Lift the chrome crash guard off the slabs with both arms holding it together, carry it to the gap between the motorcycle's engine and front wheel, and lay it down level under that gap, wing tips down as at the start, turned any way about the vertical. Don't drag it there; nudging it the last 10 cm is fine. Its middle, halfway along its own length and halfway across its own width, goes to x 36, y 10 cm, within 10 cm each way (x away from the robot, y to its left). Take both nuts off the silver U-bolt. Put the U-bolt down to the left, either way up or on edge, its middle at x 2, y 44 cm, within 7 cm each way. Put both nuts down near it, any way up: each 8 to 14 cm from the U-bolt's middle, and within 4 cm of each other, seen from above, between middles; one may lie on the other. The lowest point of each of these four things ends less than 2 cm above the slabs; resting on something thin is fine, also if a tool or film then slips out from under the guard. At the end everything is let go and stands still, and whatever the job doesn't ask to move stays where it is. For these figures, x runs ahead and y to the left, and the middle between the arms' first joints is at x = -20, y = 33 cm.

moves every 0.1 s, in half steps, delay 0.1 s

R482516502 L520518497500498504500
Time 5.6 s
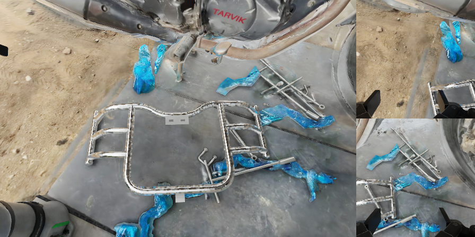C562 R609581305507588548599499486090e573539158 L393579335506586550599500487090e387539183

R465530504501498502500 L540536492500498511500
R443548506500496504494 L560554489501496515493
R427556510503496508494 L572562486502494518493
R421558510503496509494 L575564485504494518494
R419558511505498509500 L574562481504494518500
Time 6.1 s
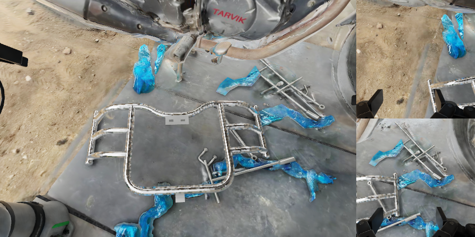C562 R601589306504589546599501490084e574539158 L403588334497588548599509489083e389539183

R420558508505498509500 L571560480506494517500
R420556508507498508500 L571558480506494515500
R421556506505498509492 L573558477506494515492
R421556506505498509492 L573560477504494516492
R421556506505498509492 L573562479504494516492
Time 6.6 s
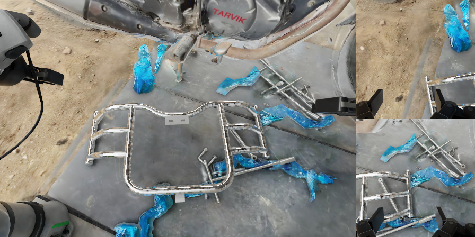C562 R587601307499589546600505493075e578539157 L415600329484586549597522493076e392540183

R422558508505498509500 L575564479503494514500
R420560508505498507500 L578568480501494515500
R422562509503498508500 L578570480499496513500
R426562513502498506492 L579570477503498509492
R442564517503496501492e335510533 L583570476508500505492
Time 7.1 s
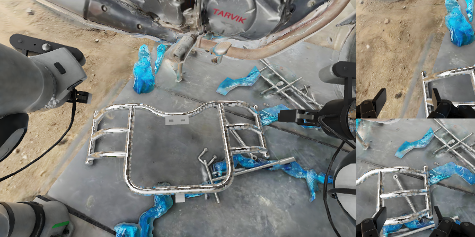C562 R569611307490587547599514496074e576539158 L427611325472582551594534497075e395539184

R456568520501498497492e361502539 L584568473511502502492
R458570520501498497500 L580570468513502501495
R447566518501496502500 L577570465515502501500
R433560516500492506500 L572570465515502501500
R427564516498492507492 L572572463515502501500
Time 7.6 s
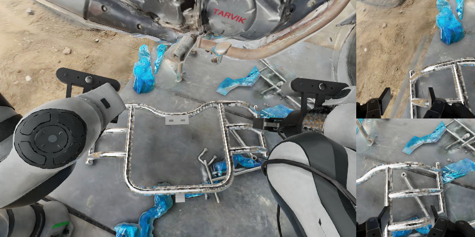C562 R561623310490587549599513497067e559538164 L441622319470575559593538499063e398537185

R422566514499490509492 L569572462515502501500
R420564515499492509493 L565566463513502500500
R435550514498492507500 L550550475508500499500
R443542513498494505500 L546540481506500498492
R450534514498494505500 L541536485506498498493
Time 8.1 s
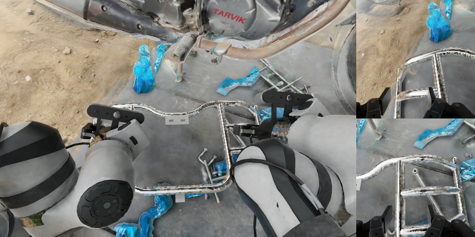C562 R550633310486586548599516500059e563528174 L451633313470568567592540501063e402538184

R454530515500494504500 L538534486505498496493
R458526513500496504500e495464566 L533532486
R464522511e494472558 L529528487501498497500
R470518511 L524524491
R478514515501496502500 L523524492501498497500
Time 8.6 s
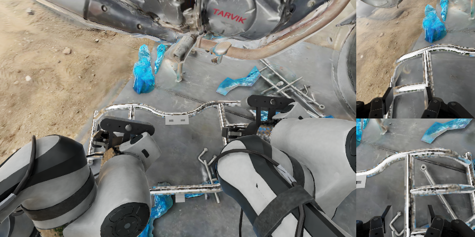C562 R543638310483587547598518502059e563522184 L456637310470564570591541502055e406539184

R482512515 L521522492
R483512517 L520522490
R483512517501498504500 L520522490500498496500
R487510516 L515518494
R491506516e490490531 L511514496
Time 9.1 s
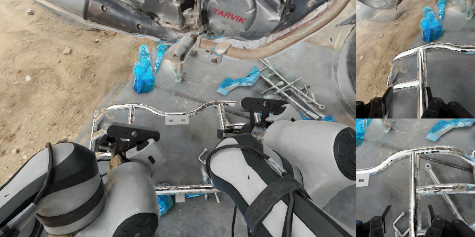C562 R541640311481586547598520503059e563520188 L458639309469563572591541503055e408540184

R495504515e489494523 L508512499
R497500514 L506510500
R497498514 L504510500
R496498512 L506510500
R496498512 L506510500
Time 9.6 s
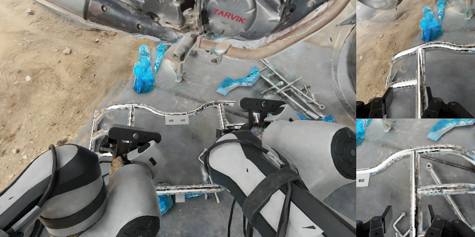C562 R540640311481586547598520503059e563519190 L458639308469562572591541503055e409541183

R496498512 L506510500
R496498512 L506510500
R498498511 L506510500
R498498511 L504508500
R499500509 L503506501
R498502505 L502504499
R497504503
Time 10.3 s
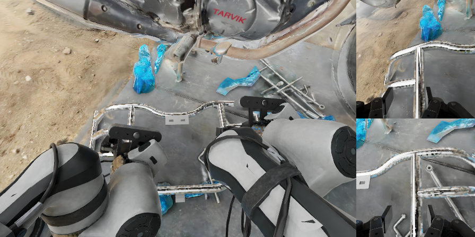C562 R540640312481586548598520503059e562519190 L459640309470564571592540504055e410540184

R499504503
R499502503
hold
hold
hold
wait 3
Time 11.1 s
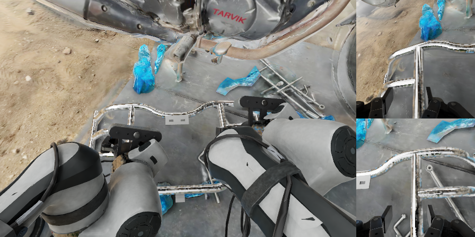C562 R540640312481586548598520504059e562519191 L459640309470564571592540503055e410540184

hold
hold
hold
hold
hold
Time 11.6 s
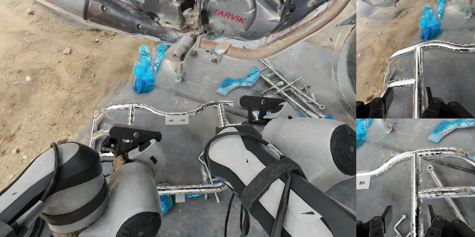C562 R540640313480586547598520504059e562518194 L459640309470564571592539503055e411540185

hold
R500526504502500499492 L500524506
R501552508502500499492 L500548513
R500568511497500499490 L498562518501498502493
R497576516493500498500 L494564524499498503493
R493562522492502501493 L492552524499498503489
R491548522494502502495 L495540521498498501495
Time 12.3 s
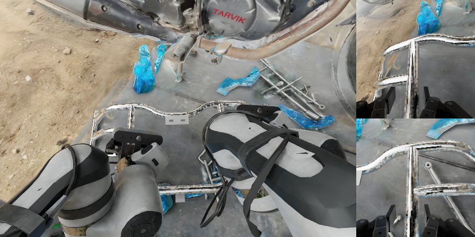C562 R541650313481586548598519504048e559516206 L459649311470563571592540503048e418541186

R492526518499500503488 L496524512498498501488
R495510510500500500492 L498512507498498501492
R497502503502498499485e496500508 L499506503498500501486
R497500497502498499493 L498504501500500500492
R499500496501498497464 L496504501500500500464
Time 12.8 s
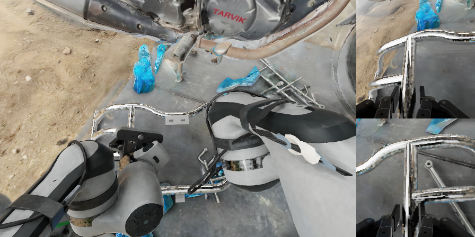C562 R540653316480586548598521503029e557515216 L459652312470564571592539503030e423542188

R500502496499498498471 L494502502501500502470
R499500496499498498473 L496502501501500502471
R497500497500498500476 L498500501500500500476
R495500498500498500476 L498500501500500500475
R495500498500498500476 L498500501500500500475
R495500498
R495500498
R495500498
R495500498
R498484505504498500490 L499482509504500500490
R499466513508498499490 L500464517509500501490
R499432520511498500490 L501432521511500500490
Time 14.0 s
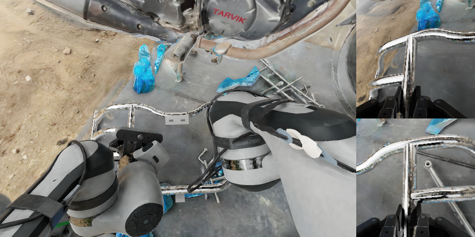C562 R540653315481586548598520503025e559515215 L459652312469564571592540504025e422541188

R499400526513498500490 L502398527513500501490
R496368525513500500490 L498362529514500503490
R494348517511504500490 L496336525513502506490
R497370510511506500490e528534321 L498358524515504505490
R505390502513506501490e507538329 L506384523518506504490
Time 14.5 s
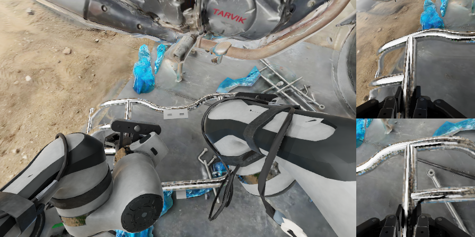C562 R538642319479586547598520507025e567513210 L457641312467567567592539506025e416539187

R513408495515508501490 L514408527522508502490
R513424495515506501490 L515420529525510506490
R507434502513506501490 L507424531524508508490
R501438508513504501490 L504426533524506508490
R500440511513504501490 L502426533524506508490
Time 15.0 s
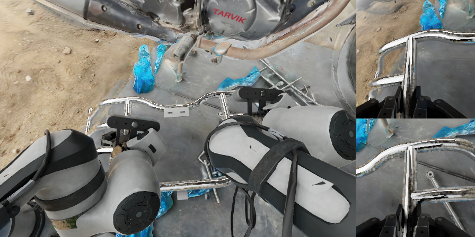C562 R540638317480586547598519506025e567515199 L459639311470568567593537504025e412537187

R500442511513504501490 L502426533524506508490
R500442511513504501490 L502426533524506508490
R518440521513504501490 L520426544524504508490
R538440533513502501490 L540426551524502508490
R562438547515500501490 L565428561525500506490
R584438559515498499490 L586432566525498504490
R584442559515498499490 L586436566523498504490
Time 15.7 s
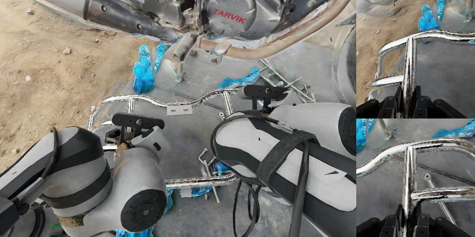C562 R546636320480585548598519506025e568514200 L464637314470567568593537505025e417538188

R586446560515496499490 L590442565523496504490
R585450562513494500490 L589444563523494504490
R584452565513494500490 L589446561523492504490
R585454569511494500490 L589448563521492505490
R586454571511492500490 L589448563522490507490
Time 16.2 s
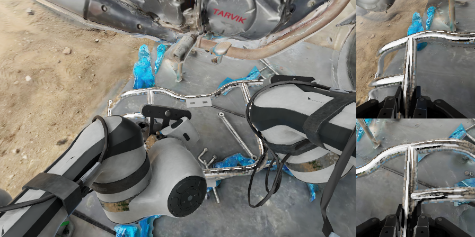C562 R562635327480584550598518509025e571513205 L481636320470566569593536506025e431541193

R584454571511492500490 L587448564524490506490
R585454573511492500490 L588448565524490506490
R585452575510494498490 L589448567524490506490
R583452574510494498490 L589448567524492506490
R584454578510494498490 L588450570524490506490
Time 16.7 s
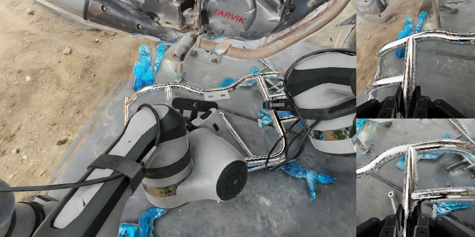C562 R578634335479583551598517512025e575511214 L497636326468565569593535510025e443545201

R583456580510494498490 L588454572524490506490
R581458581510492498490 L587456572523490504490
R574460592508490499490 L580460573521486505490
R566462599508486499490 L575462570521484505490
R559464606508482499490 L568462569519480506490
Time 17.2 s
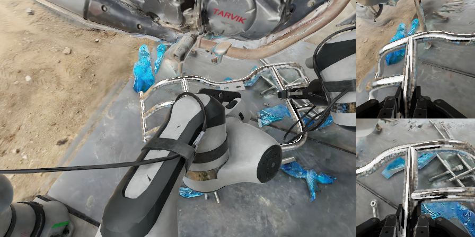C562 R592634346478583552597516516025e580511226 L512637333465564569593535515025e455551209

R544466614508480499490 L557466568519478506490
R533468618506478500490 L548468567517476506490
R524470621506476500490 L539468566517474506490
R516466601507480502490 L530466557515478505490
R513482593505482502490 L527476556513482506490
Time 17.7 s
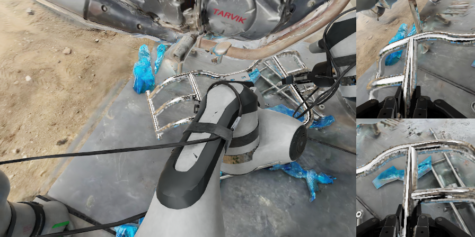C562 R598636363472582549595516528025e588514242 L520639341456562565590535526025e464560218

R513498587501484504490 L526488554509484507490
R512496572501486502490 L524488547509486507490
R511512558497490503490 L518498542507490508490
R510516543498494505490 L514500538505494509490
R508516533498496505490 L510498533505496509490
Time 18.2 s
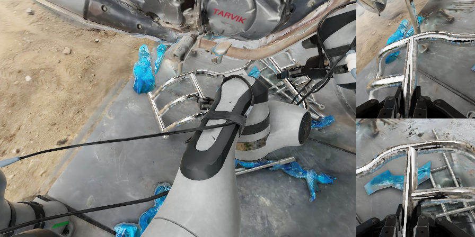C562 R600645372468583545593518532025e595518254 L523645346451563561587538531025e469567227

R505498526 L508486527505496509490
R502502527 L504486522507496506490
R500500500500500500490 L500500500500500500490
R500500500 L500500500
R500486504
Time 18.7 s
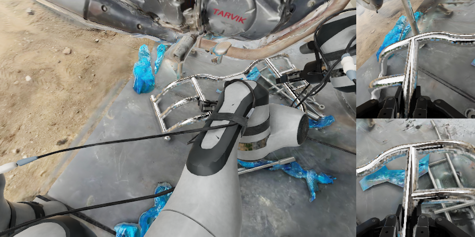C562 R601650370468584543593519532025e596520257 L523650345450563560587540530025e471570229

R498474507 L500492504
R496458512 L495482510
R496456512e489488481 L495482510
R496456512 L495482510e499496503
R496456512502502499526 L495482510504498500526
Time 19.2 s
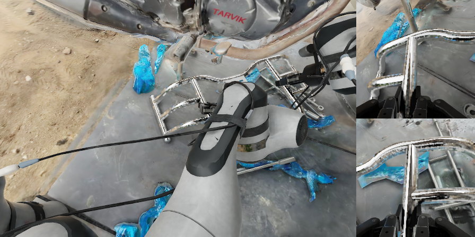C562 R601651369468584543593519532025e597520257 L524651344451564559587540529025e471570229

R496456512502502499526 L495482510504498500526e500506496
R496456512502502499526 L495480510504498500526e500506496
R493460511502502499517 L495482510504500500518
R490462508503500501505 L496488506503500501505
R488464507 L496494501
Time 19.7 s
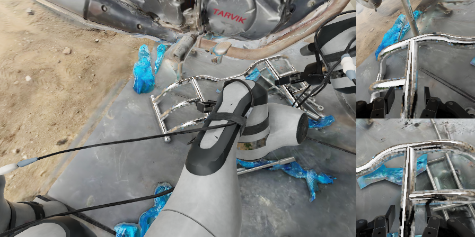C562 R603649370468584544593518532050e597520257 L524649346451564560587539530051e471570229

R485468506 L496496501
R484472504 L496496501
R484474504 L496496501
R484474504 L496496501
R484474504 L496496501
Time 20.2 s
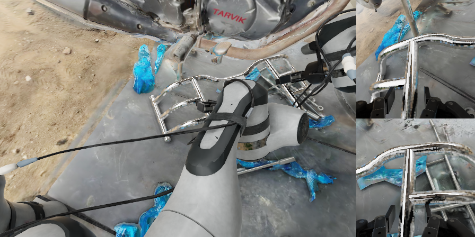C562 R603649371469584544593518532050e596520256 L524649346451564560587539530050e471570228

R484474504 L494498502
R486446492 L502474493
R489420483 L509450484
R494400455 L513428467
R502398425 L517418453
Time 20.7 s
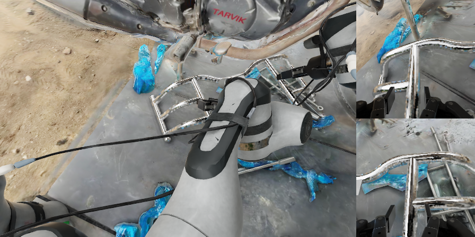C562 R601639373467583546593518534050e594518251 L525643345451562561587539530050e470569226

R505424392494502500522 L512436446493506498500
R504450366491504499522 L506458447487516494500
R502472354491504499521 L494476449482522492500
R500492374489504500508 L484492463484518491500
R501494376491502499517 L478502459482520492500e454430462
